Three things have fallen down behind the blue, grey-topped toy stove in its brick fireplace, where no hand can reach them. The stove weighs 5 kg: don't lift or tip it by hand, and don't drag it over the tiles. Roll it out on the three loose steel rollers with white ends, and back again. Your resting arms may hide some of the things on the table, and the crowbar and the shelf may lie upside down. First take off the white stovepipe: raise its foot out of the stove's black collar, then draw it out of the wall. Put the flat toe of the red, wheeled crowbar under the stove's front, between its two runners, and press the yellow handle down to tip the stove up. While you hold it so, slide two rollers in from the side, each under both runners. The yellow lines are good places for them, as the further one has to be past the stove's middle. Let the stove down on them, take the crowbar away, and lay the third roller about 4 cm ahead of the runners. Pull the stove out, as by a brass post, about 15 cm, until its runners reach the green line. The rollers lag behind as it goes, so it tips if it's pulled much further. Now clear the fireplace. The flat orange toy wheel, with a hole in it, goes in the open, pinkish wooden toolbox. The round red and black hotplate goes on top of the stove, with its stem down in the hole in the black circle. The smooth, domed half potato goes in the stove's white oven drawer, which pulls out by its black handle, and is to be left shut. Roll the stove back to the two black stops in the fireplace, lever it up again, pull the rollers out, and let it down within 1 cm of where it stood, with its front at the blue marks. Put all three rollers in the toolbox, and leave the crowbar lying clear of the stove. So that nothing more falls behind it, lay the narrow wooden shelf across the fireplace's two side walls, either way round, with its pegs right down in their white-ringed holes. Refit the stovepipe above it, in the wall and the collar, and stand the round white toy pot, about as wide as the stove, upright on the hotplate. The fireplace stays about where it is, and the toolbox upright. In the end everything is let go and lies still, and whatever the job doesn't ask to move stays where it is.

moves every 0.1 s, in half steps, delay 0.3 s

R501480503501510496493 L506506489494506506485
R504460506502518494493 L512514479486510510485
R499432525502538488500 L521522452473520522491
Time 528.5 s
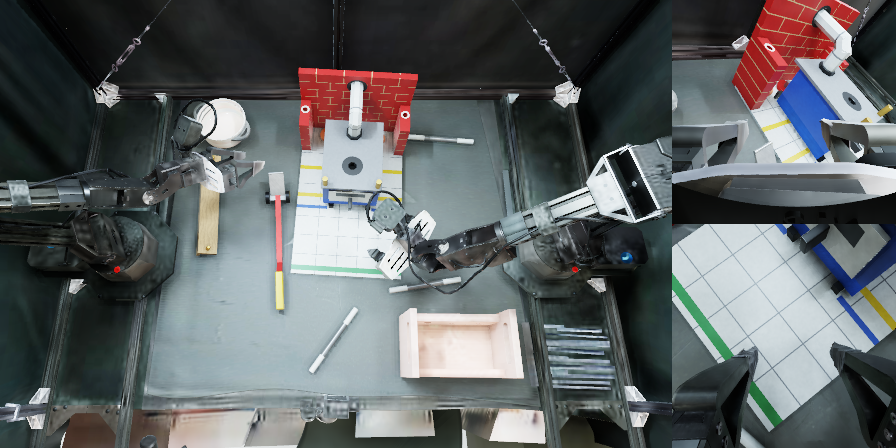C571 R528725319453579539564499577063 L461702357575540553434549557063

R497416539499554485500 L524526432462528529500
R494402564500566483500 L516522414456534535500
R492398582500572483500 L503516408456536539500
R486398597500570487500 L491504412478538539500
R484402605501566492500 L487494411495540532500
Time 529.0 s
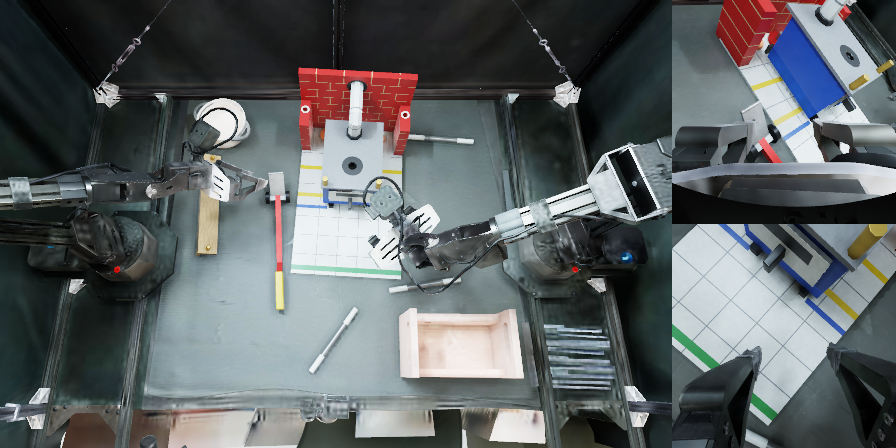C571 R530714326477583551583488555057 L464710344572563527435550556049

R478408613501558498500 L496492416520552526500
R475412616499552502500 L503496427535560525500
R469418621497542508500 L511496440542566524500
R468422625496536511500 L514492450543568522500
R468432620495526515500 L519492458541570521500
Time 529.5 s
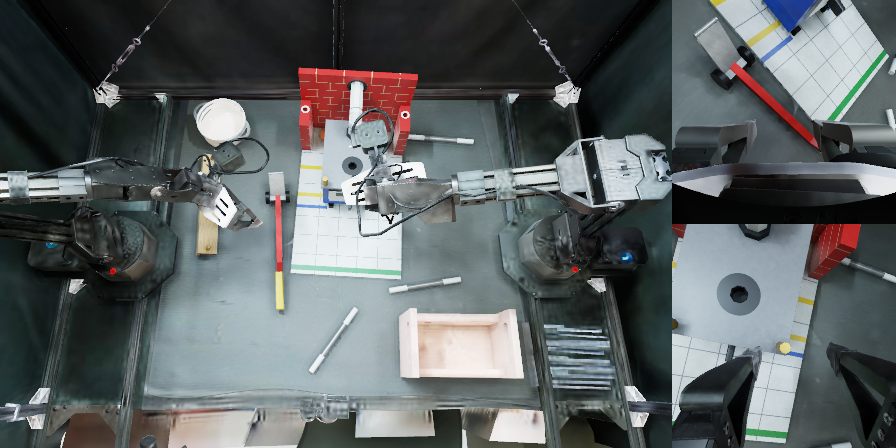C571 R528697346509583555597480514057 L461713327557582505442536573049

R467440616493520519500 L522490461539570522500
R466456600492512523500 L524492462535570521500
R466466588491506524500 L525492460531572520500
R472482566492502523500 L524492464527572520500
R477492553493500521500 L524492464524572521500
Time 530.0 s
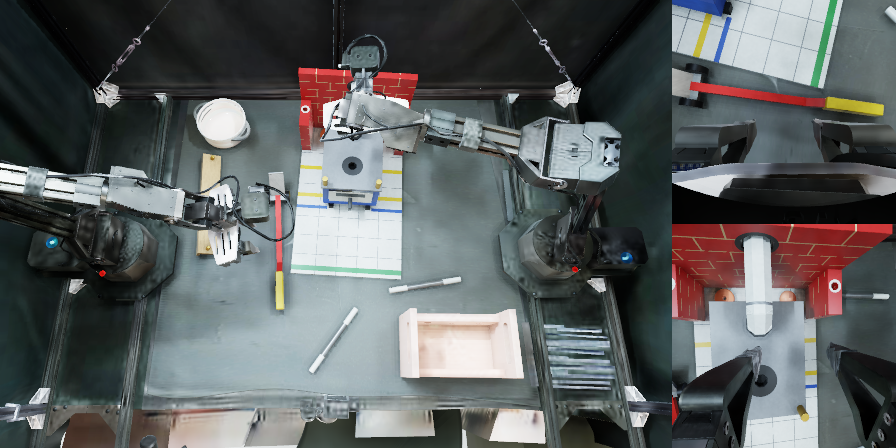C571 R521686373515587547599487493057 L464714315541591505493498600049

R486500533496498516500 L526494463520572520500
R491500520500496511500 L527496461519572519500
R497494509502496507500 L527498461514572520500
R501490504 L524500462512574519500
R501484504 L524502464510574519500
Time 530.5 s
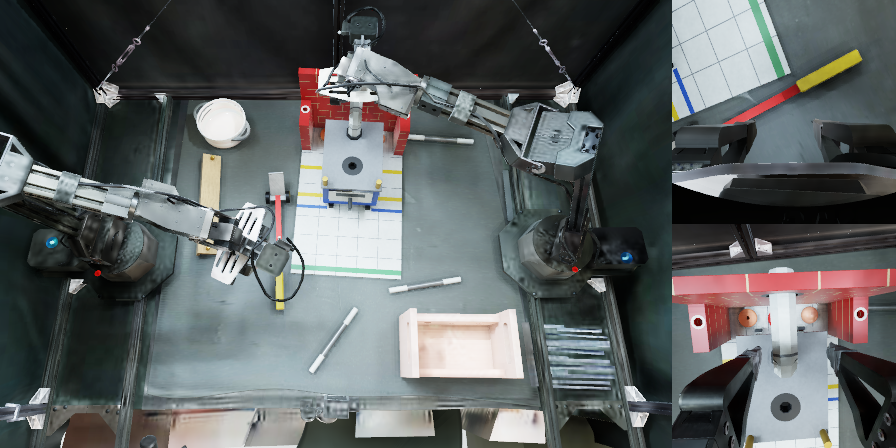C571 R517688383506591541600497493057 L468716307525597504552483584049

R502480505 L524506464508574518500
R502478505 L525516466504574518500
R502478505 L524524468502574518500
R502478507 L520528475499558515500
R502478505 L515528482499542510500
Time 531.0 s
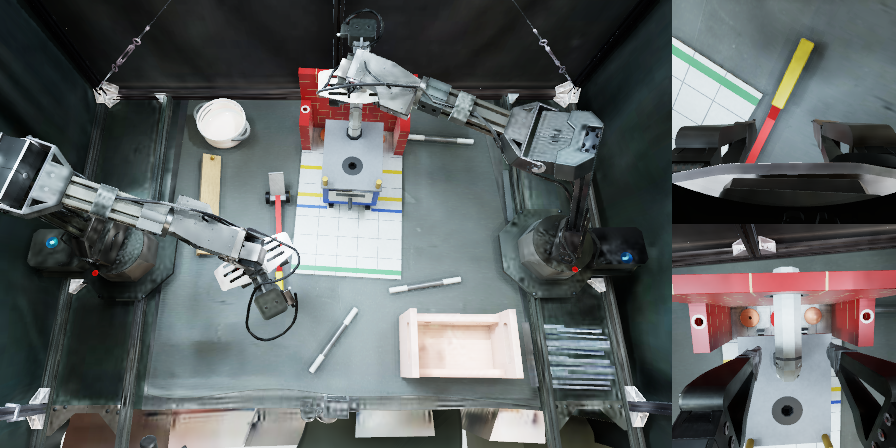C571 R516689383506591541600497494057 L471720299509600502593491536049

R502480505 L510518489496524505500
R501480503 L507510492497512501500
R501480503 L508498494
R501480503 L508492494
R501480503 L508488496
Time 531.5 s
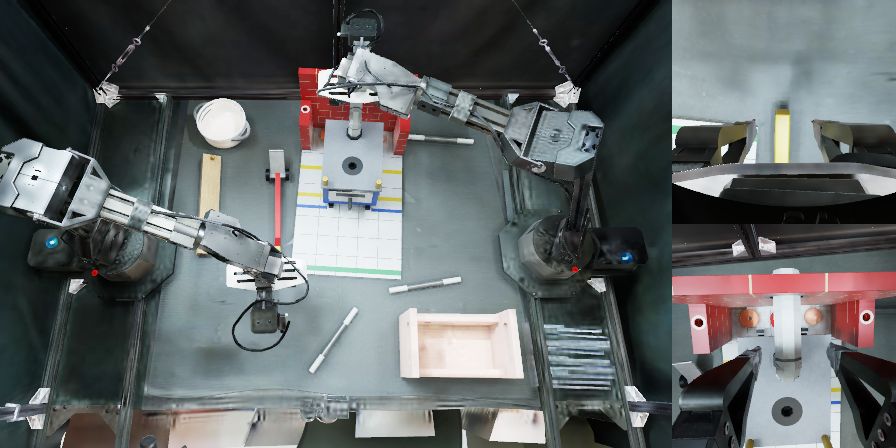C571 R516689383505591541600497494057 L472728297499600501600501505049

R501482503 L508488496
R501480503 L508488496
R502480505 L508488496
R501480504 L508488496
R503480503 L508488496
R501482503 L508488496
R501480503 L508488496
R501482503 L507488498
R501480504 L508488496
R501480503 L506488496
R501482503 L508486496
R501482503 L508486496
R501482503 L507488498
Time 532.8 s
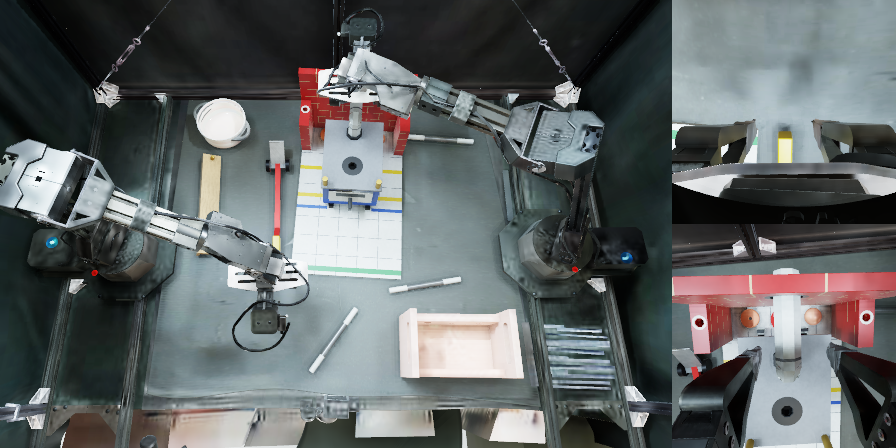C571 R516689383505591541600497494057 L473728297499600501600501504049

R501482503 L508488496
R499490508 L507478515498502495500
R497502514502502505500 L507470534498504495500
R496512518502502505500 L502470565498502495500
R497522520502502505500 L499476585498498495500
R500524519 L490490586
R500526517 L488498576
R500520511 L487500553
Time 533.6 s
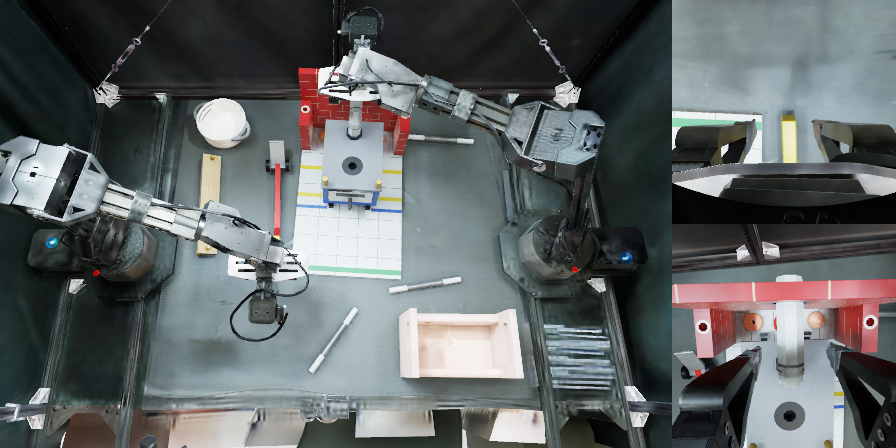C571 R516690385503591542600499494057 L473726303500600501600500499049

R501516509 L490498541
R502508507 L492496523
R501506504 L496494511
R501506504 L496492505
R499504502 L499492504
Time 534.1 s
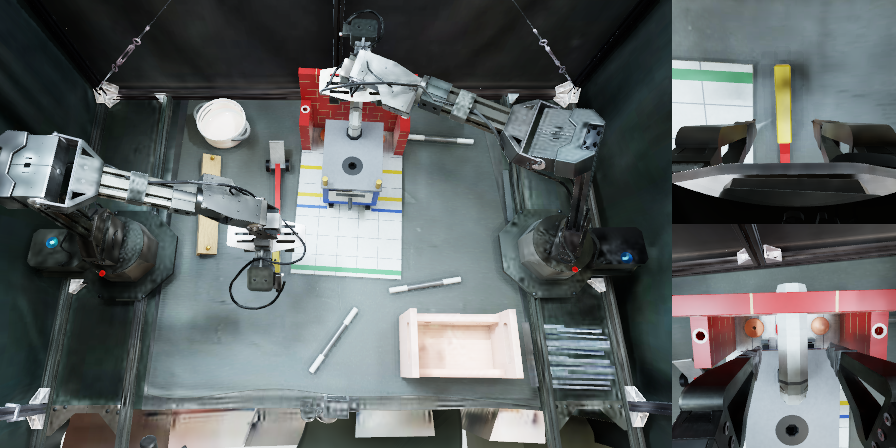C571 R516694388502591542600501494057 L471727316500600501600500500049

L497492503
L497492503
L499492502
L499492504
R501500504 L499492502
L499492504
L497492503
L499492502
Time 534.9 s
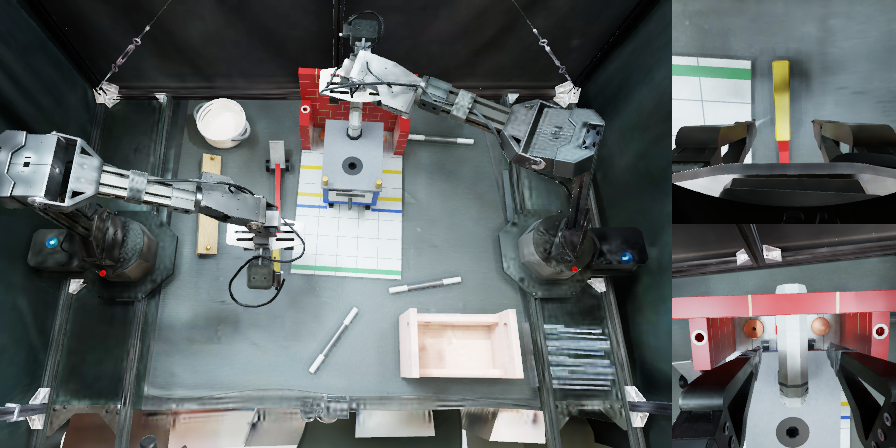C571 R516694388502591542600501494057 L471727316500600501600500500049

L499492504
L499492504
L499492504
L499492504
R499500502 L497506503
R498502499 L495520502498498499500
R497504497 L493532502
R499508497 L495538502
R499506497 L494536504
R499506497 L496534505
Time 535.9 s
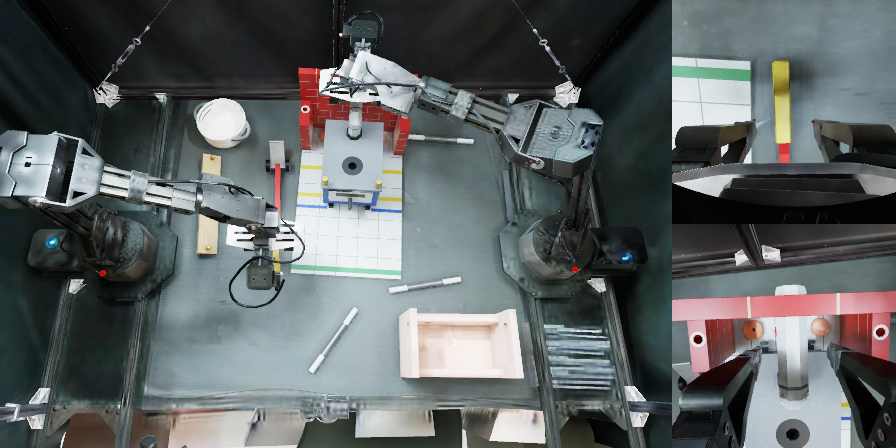C571 R516695388502590542600501493057 L471730316501600500600499500049

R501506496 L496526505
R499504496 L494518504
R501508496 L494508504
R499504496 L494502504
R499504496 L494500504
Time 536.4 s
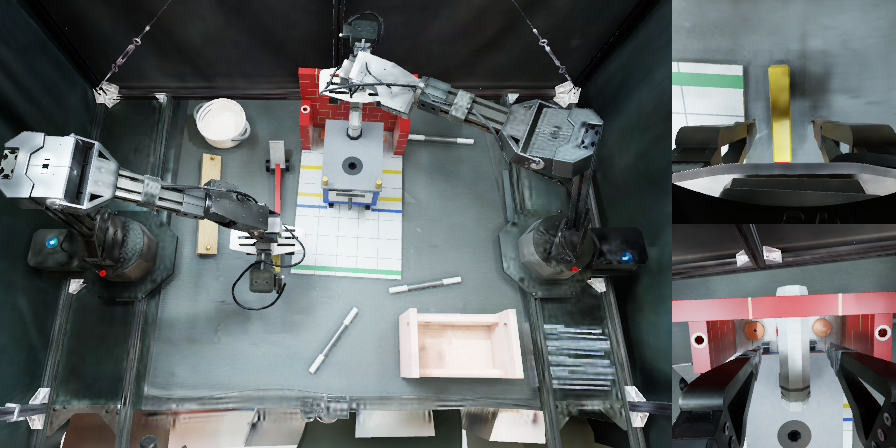C571 R516695388502590543600501493057 L471736316501600500600499500049

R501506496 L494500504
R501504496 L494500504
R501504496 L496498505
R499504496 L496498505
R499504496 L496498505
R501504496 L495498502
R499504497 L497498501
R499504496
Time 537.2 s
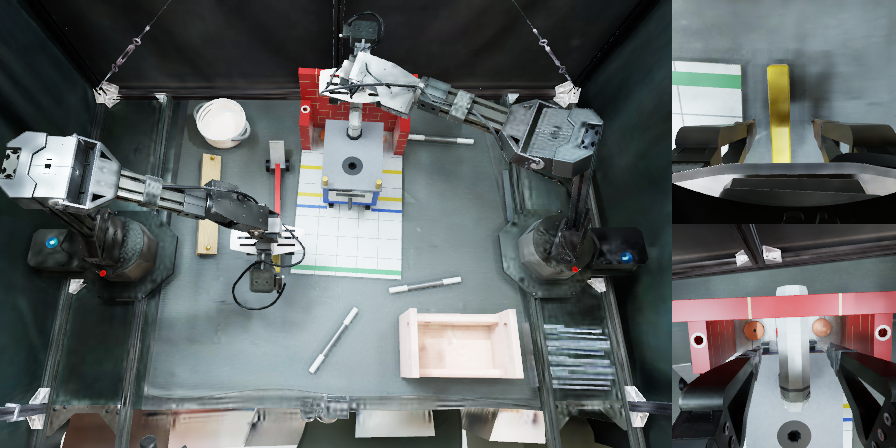C571 R516695388502590543600501493057 L471737316501600500600499500049

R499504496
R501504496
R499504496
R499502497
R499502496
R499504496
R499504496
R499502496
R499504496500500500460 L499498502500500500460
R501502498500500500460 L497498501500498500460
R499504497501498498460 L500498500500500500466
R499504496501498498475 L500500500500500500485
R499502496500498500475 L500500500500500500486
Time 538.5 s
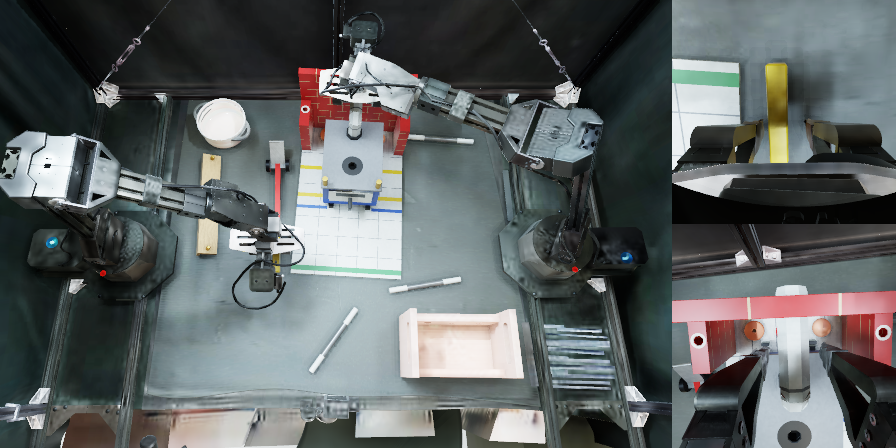C571 R516695388502590543600501493026 L470737316500600500600500501016

R499502496500498500475 L500500500500500500486
R499502496
R499502496
R499502496
R499502496
R499502496
R499502496
R499502496
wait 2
R499492497489500500490
R499484497478498501490
R493478489480498503490
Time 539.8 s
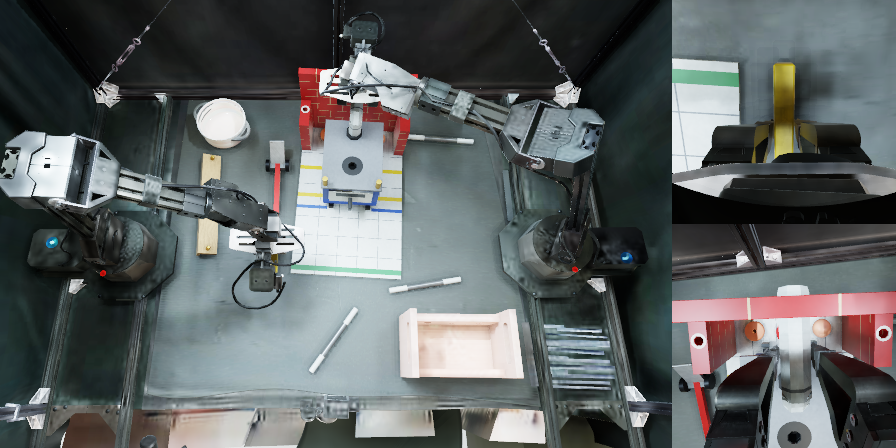C571 R516695388502590543600501493026 L470737316500600500600500501016

R491472478485498505490
R493480472492500504490
R495484473
R496482471
R496482469
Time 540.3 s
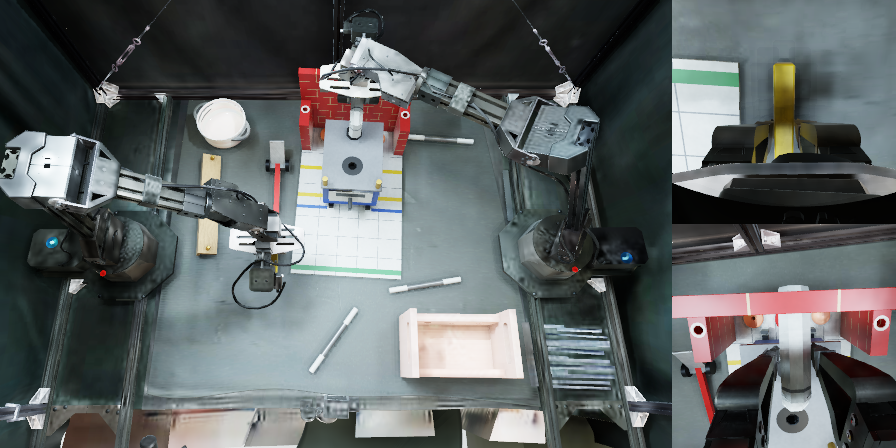C571 R516694386502595532600501493026 L470737316500600500600500501016

R496480469
R498480470
R505478462501506504490
R511474453497510508490
R548466456493520513490
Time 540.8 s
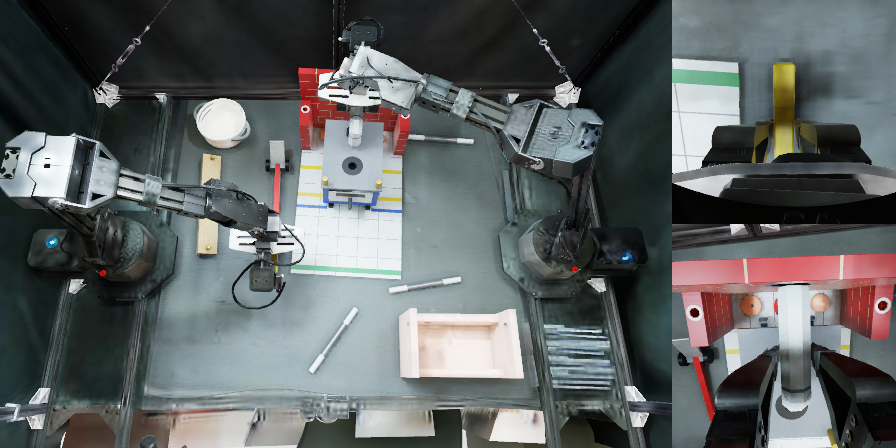C571 R516694380502595532600500493026 L470737316500600500600500501016

R581460463488526515490
R615464486486536516490
R635470504481542517490
R642488524480550514490
R641502534480556514490
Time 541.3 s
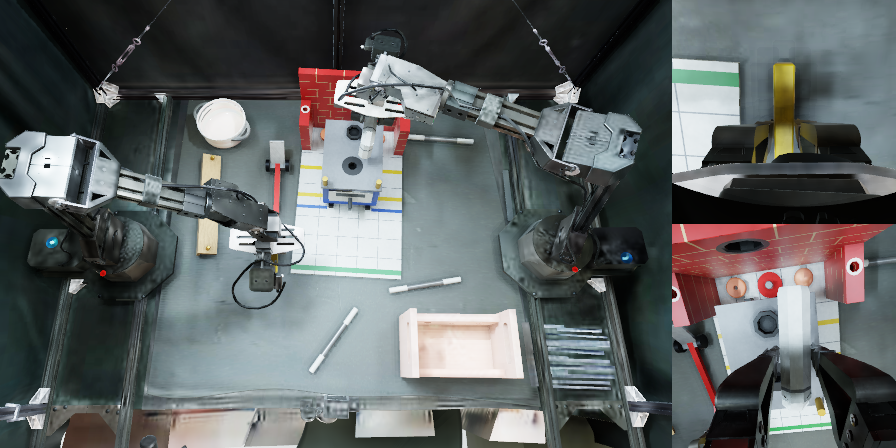C571 R528690372500597526597506478026 L470737316500600500600500501016

R632524545481562512490
R625536553481568510490
R613560564482574508490
R602576571483576507490
R587586576485576505490
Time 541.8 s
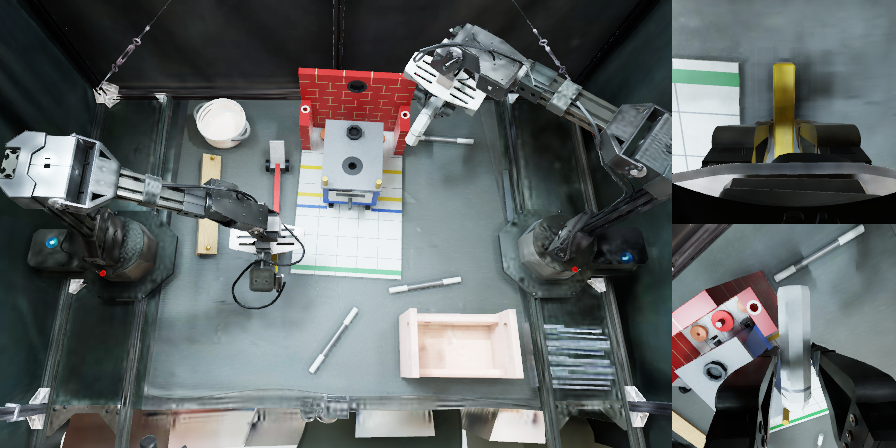C571 R556691378500599513581508442026 L470737316500600500600500501016

R579594577488574504490
R563590574490566505490
R550586567492558506490
R535576557492548504490
R527568548492540504490
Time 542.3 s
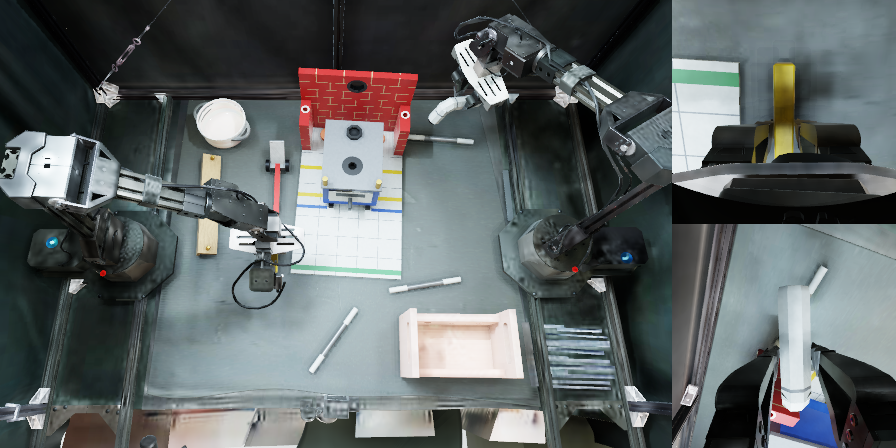C571 R578709395500600503531503405026 L470737316500600500600500501016

R516556531495530502490
R510546520497522503490
R501536509497512501490
R501532503497506501490
R501530498
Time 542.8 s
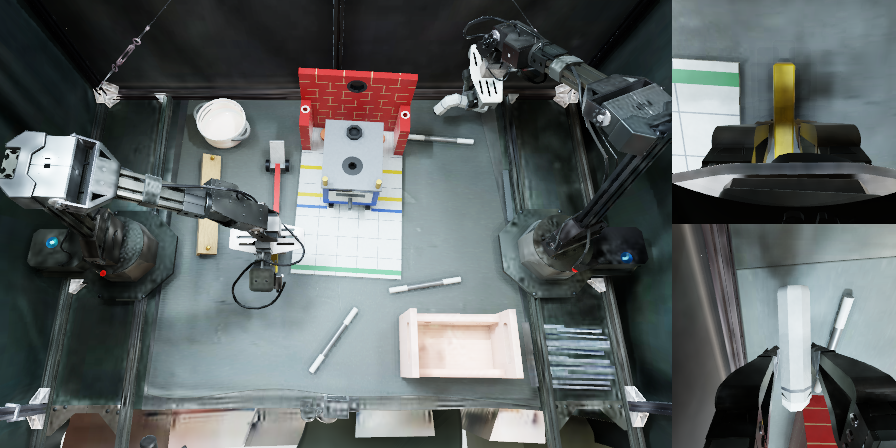C571 R584723404499600500503500400026 L470737316500600500600500501016

R501528498
R502528501
R500526500
R501522498
R501516498
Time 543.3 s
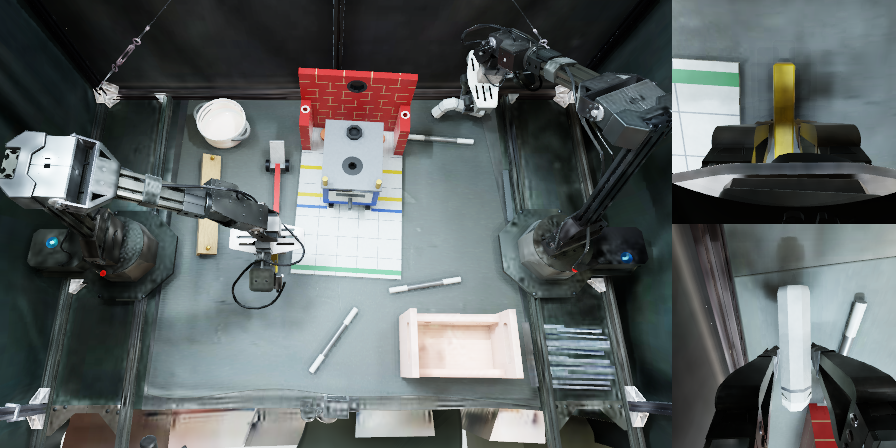C571 R584728404499600499501499400026 L470737316500600500600500501016

R500510500
R501508498
R501508498
R501506498
R501506498
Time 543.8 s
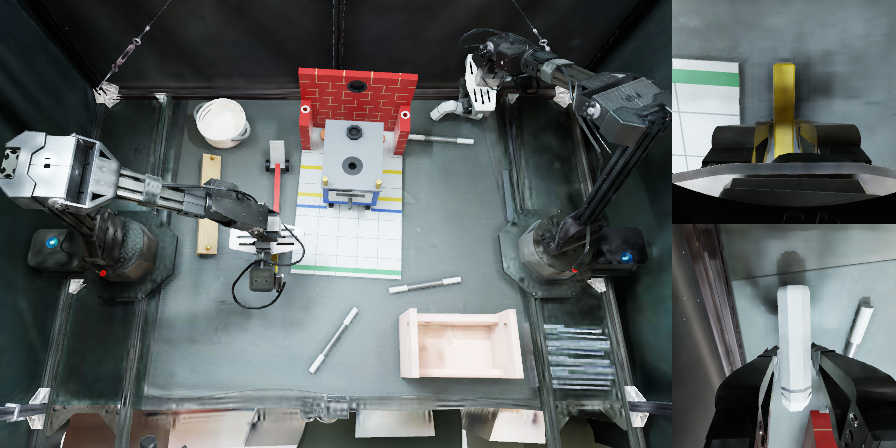C571 R584730404499600499501499400026 L470737316500600500600500501016

R501506498
R500506500
R501506498
R501504498
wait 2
R500504500498500499530 L504480501501498498490
R500502500498500499530 L511460500499500496490
R502500501498500499525 L513440500
R501498503500500500507 L516426502500500494490
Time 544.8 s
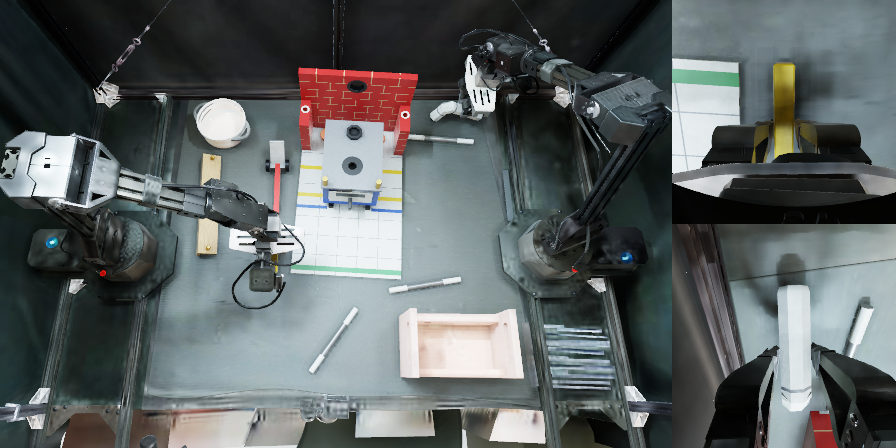C571 R584731404499600499500499400029 L470737316500600500600500501016

R501498504 L520414486
R500498506 L522408468499500497490
R499498504 L533410433487500506490
R499498504 L544412401475502510490
R499476508504500501500 L555416388464502512490
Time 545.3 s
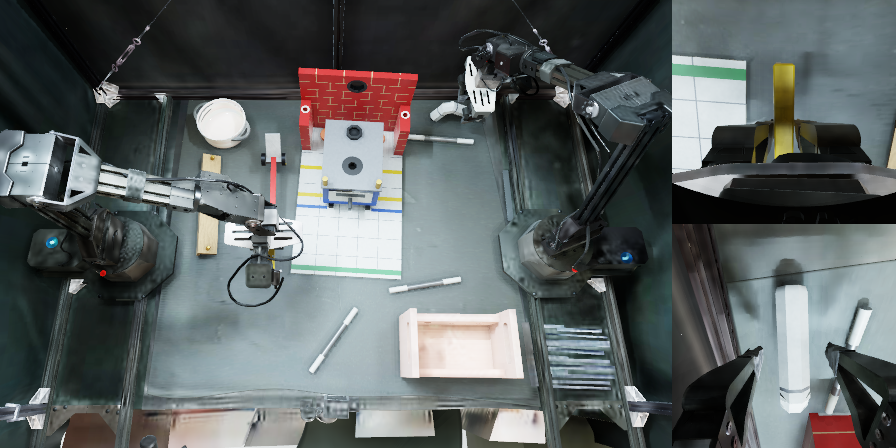C571 R584731403499600498500498400054 L470725315499600499600501503016

R498456512 L561418384457500512490
R498434512 L570416389450498510490
R498418512508500503500 L576414394444498508490
R501422496507500511500 L586414403438500501490
R505428481503500520500 L596408416432498493490
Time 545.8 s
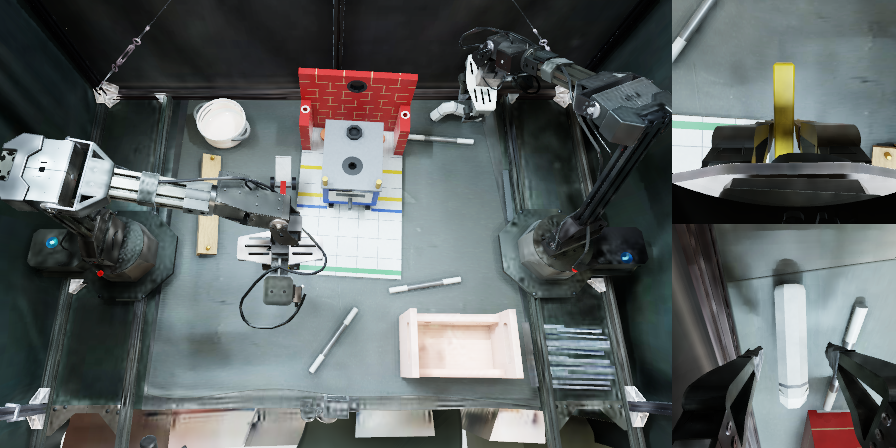C571 R584728403499600497500497400054 L481707293489595472599512503016

R509458469503486527500 L602412447438502484490
R509486463504474529500 L604418471445506476490
R505504468511456527500 L589446506463506474490
R503506474516442527500 L573470533477506475490
R503508480520436526500 L543502539489504483490
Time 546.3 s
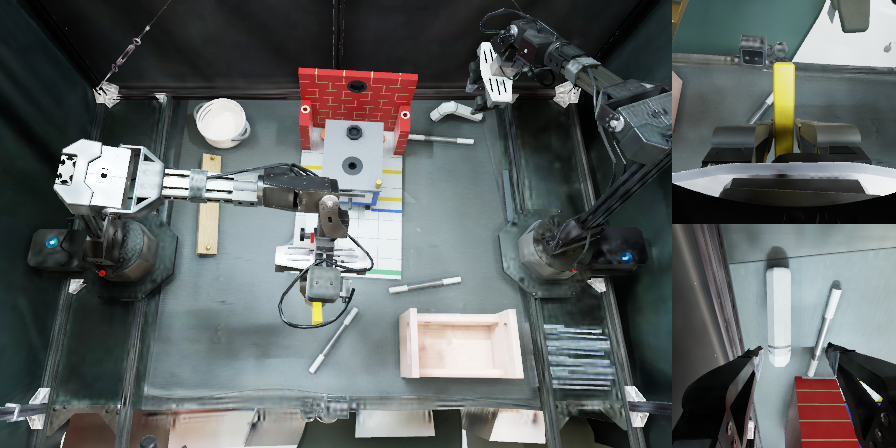C571 R585717400488599498506499400054 L498692278490576436599511498016

R502506484523436525500 L521524535496502492490
R503506486528438523500 L509526522
R501506485529438521500 L503526516
R500504487532438522500 L503516510
R500506489533438520500 L502508507
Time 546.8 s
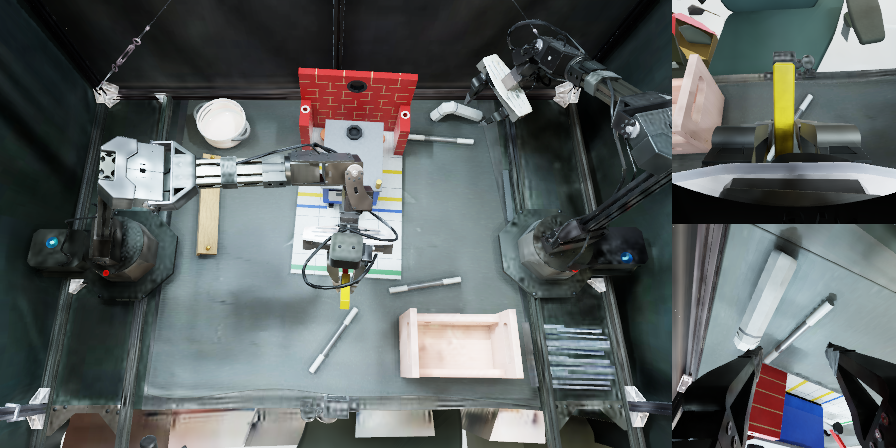C571 R586720394466594500555520419054 L509693285496568427600500494016

R501504492536440519500 L503500503
R499504491536440519500 L503496499
R500508489538442518500 L501494496
R500510489538442518500 L503494499
R500512489541444517500 L503494499
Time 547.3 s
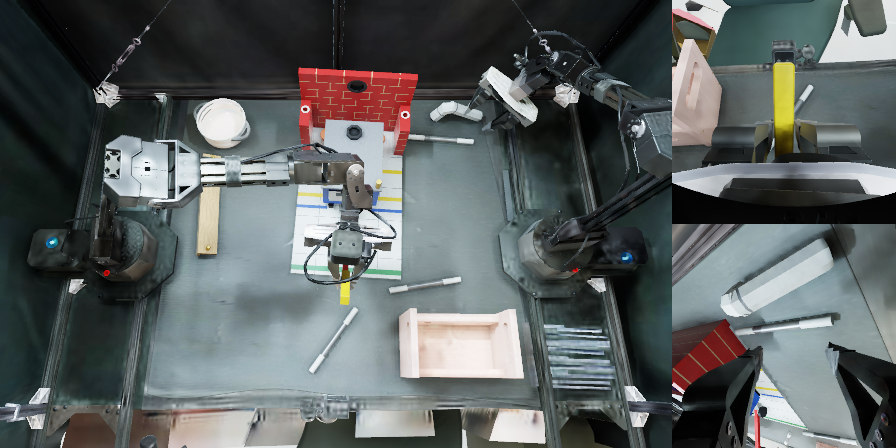C571 R587722391451587502581546464054 L509696287496569427600500494016

R500512489541444517500 L503494499
R500512489543444517500 L501494496
R500510489543444516500 L503494499
R499510491548446515500 L503494499
R497510490547448517500 L503494499
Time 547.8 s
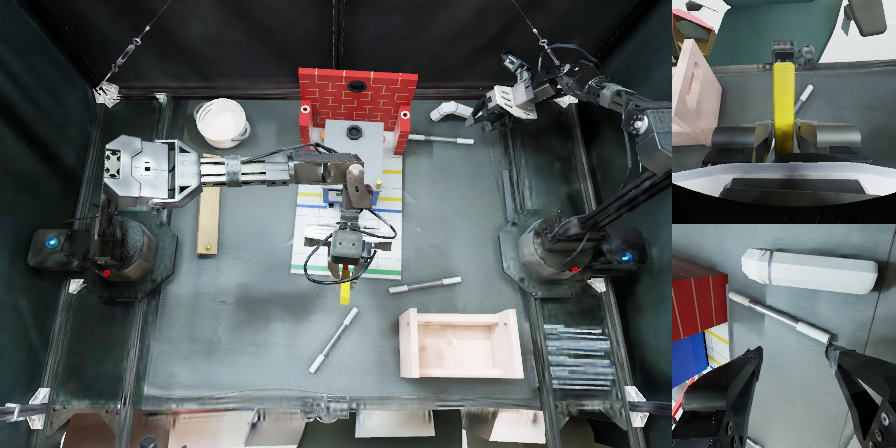C571 R587724388439579504578558523054 L509696287496569427600500494016

R497508490549450518500 L503494499
R497508490552450516500 L503494499
R497508490554450515500 L503494499
R496510492554452515500 L501494496
R496510494556454516500 L501494496
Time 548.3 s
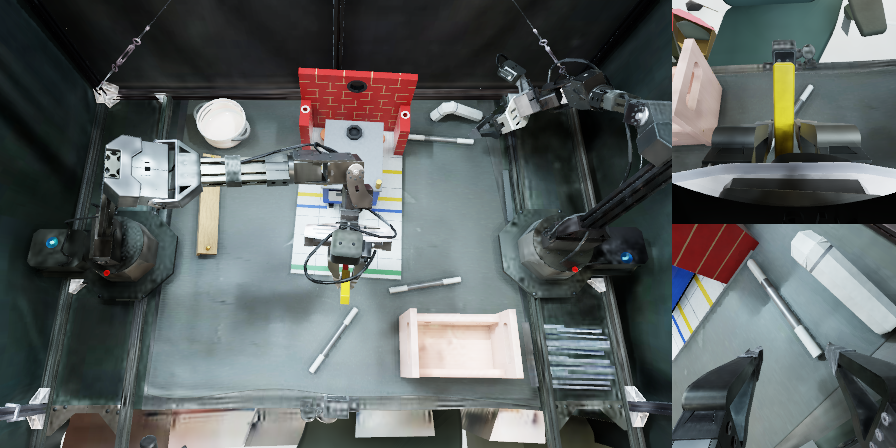C571 R587725387430571505553548570054 L509696287496569427600500494016

R496512494556456516500 L503494497
R498514495544468514500 L501494496
R498516495529478513500 L501492498
R497510497514490509500 L501494498
R495504496504498506500 L501494498
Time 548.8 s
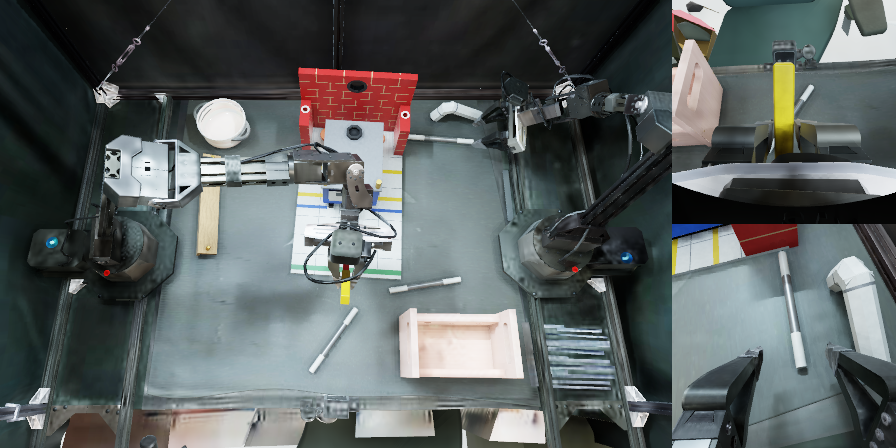C571 R587727386421561507516511598054 L509696287496568427600500494016

R495502496 L500496500
R495502496 L500494500
L501492498
L501496498
R496502499 L501494496
